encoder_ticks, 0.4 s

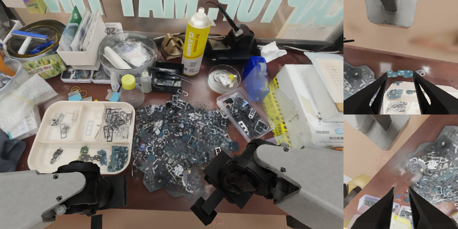R joints -39 -54 74 118 34 -21 79, 377 -153 90, -1 1 -100, 75 66 0, 33. L joints 46 51 -87 -115 -44 -15 74, 361 126 48, -1 0 -100, -9 100 0, 59. Camera 323 -8 586, 45 -6 -89, -4 -100 5
1603,1429,2892,3396,2432,1806,2950,33,2569,2631,1056,734,1549,1879,2886,59

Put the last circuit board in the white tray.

1641,1410,2781,3297,2287,1679,2882,45,2630,2676,1081,802,1569,1697,2834,49
